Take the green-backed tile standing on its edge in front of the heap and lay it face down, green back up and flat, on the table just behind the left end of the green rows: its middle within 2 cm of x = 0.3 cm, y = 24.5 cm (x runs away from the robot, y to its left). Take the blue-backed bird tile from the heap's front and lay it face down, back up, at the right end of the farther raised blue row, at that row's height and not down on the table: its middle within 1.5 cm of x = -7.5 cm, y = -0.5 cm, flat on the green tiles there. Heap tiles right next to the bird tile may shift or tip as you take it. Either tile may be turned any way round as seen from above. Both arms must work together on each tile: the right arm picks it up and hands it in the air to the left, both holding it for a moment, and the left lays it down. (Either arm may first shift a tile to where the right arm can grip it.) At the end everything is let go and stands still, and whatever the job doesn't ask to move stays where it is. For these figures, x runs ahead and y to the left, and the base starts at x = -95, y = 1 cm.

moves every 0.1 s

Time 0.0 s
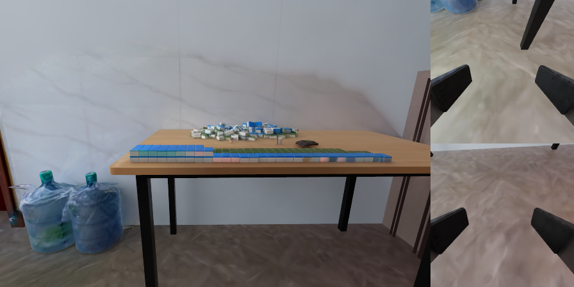C515 R600683376500569572600502498086e608640253 L406693362500568574600499501086e401643238 E500513

R500493500e500493500 L500493500e500493500 B500500498
R504484501e501486501 L497484502e499486501
R504480501e501482501 L497480502e499482501
R503481501e501482501 L498480501e500482500
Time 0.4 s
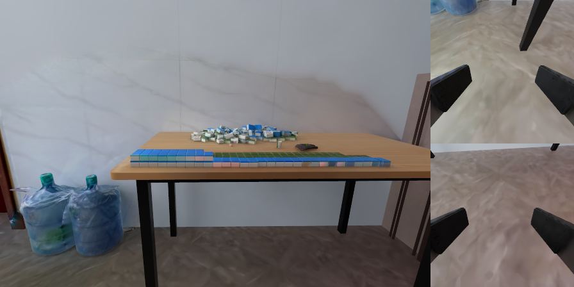C515 R600684375500570572600502498086e607640253 L406694362500568573600499501086e401643238 E500513

R503481501e501482501 L498480501e500482500
R503481501e500482501 L498481501e499482500
R502482500e500482500 L498481501e499482500
R501482500e500482500 L499481501e500482500
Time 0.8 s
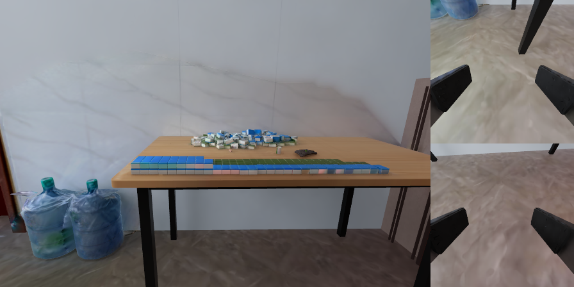C515 R600684375500570572600502498086e607640253 L406693362500568573600499501086e401643238 E500513

R501482501e500482500 L499481501e500482500
R501482501e500482501 L498481501e499482500
R501482500e501482500 L498481501e499482500
R501481500e501482500 L498480501e499482500
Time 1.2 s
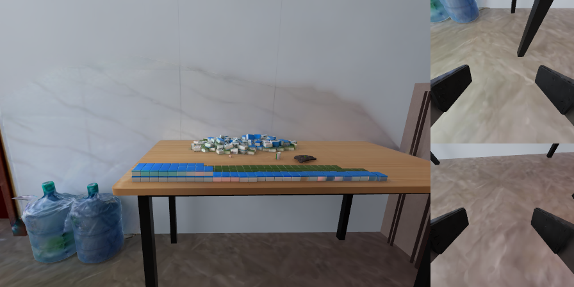C515 R600684375500570572600502498086e607640253 L406693362500568573600499501086e401643238 E500513

R501481500e500482500 L498480501e499482500
R501482500e500482500 L498481501e500482500
R501482501e500482500 L498481501e500482500
R500482501e500482501 L498481501e499482500
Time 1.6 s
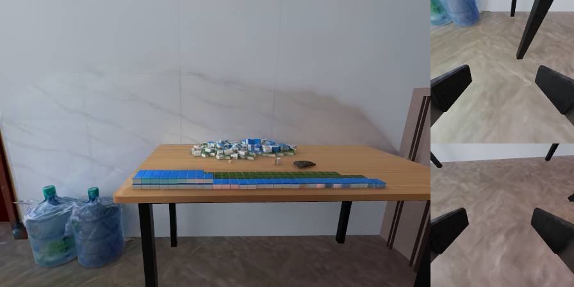C515 R600684375500570572600502498086e608640253 L406693362500568573600499501086e401643238 E500513

R500482500e500483500 L498481501e499482500
R501482500e500483500 L498481500e500482500
R501482500e500482500 L498481501e500482500
R501481501e501482500 L498481501e499482501
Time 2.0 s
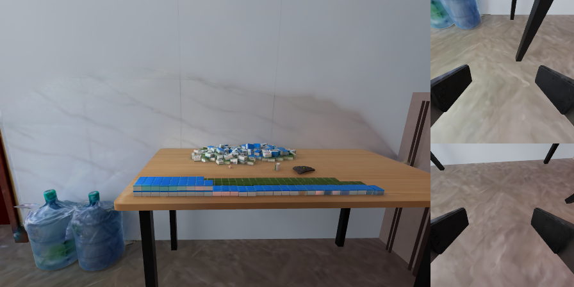C515 R600684375500570572600502498086e608640253 L406693362500568574600499501086e401643238 E500513

R501482501e501482500 L498480501e499482500
R502482500e500482500 L499481501e500482500
R501481500e500482500 L498481501e500482501
R500482500e500482500 L498480501e499482501
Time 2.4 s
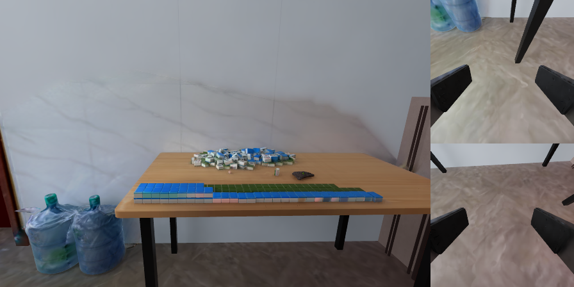C515 R600684376500569572600502498086e608640253 L406693362500568574600499501086e401643238 E500513

R501482500e500482500 L498480501e499482501
R501482500e500482500 L498481501e500482501
R501482501e500482500 L498481501e500483501
R501482501e500483501 L498481501e499483501
